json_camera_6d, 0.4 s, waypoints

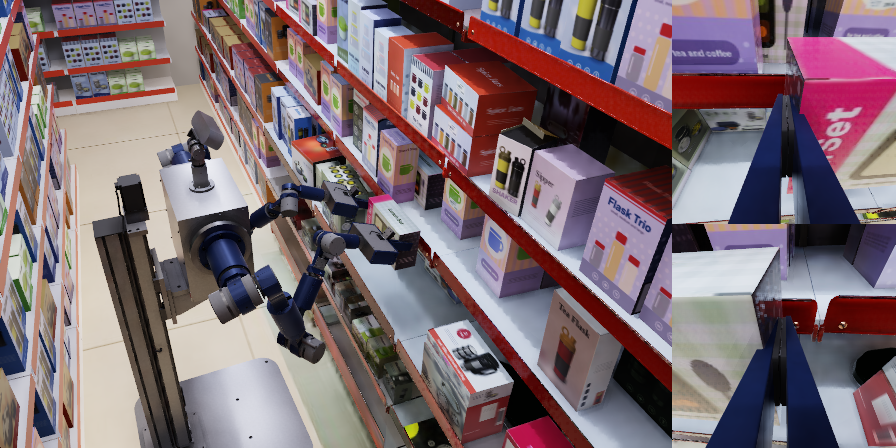R 218 67 1810, 85 8 53, 41 54 -74, 0. L 125 -62 1998, 90 16 41, 28 52 -81, 0. Base. Camera 1442, 0 -83 -56
{"right": {"position": [0.218, 0.067, 1.810], "rotation": [0.342, -0.839, -0.422, 0.407, 0.537, -0.739], "gripper": 0.000}, "left": {"position": [0.125, -0.062, 1.998], "rotation": [0.342, -0.841, -0.420, 0.276, 0.517, -0.810], "gripper": 0.000}, "base": [0.000, 0.000, 0.000]}

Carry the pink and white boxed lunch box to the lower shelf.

{"right": {"position": [0.214, 0.077, 1.831], "rotation": [0.342, -0.839, -0.422, 0.407, 0.537, -0.739], "gripper": 0.000}, "left": {"position": [0.121, -0.052, 2.018], "rotation": [0.342, -0.841, -0.419, 0.276, 0.517, -0.810], "gripper": 0.000}, "base": [0.000, 0.000, 0.000]}
